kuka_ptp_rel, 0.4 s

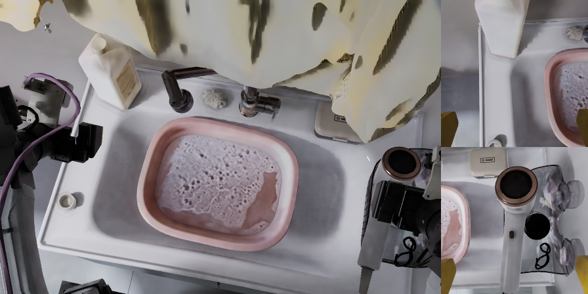R joints -14 77 98 -83 -6 -11, 273 -282 332, 47 -1 -88, -3 -100 0, 94. L joints 28 75 77 -59 21 24, 308 329 273, 62 -7 -78, -5 -100 5, 94. Camera 58 -4 1085, 31 6 -95, 20 -98 0

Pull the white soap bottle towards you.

L: PTP_REL {A1 4.04, A2 5.73, A3 -9.10, A4 18.96, A5 9.38, A6 3.68}
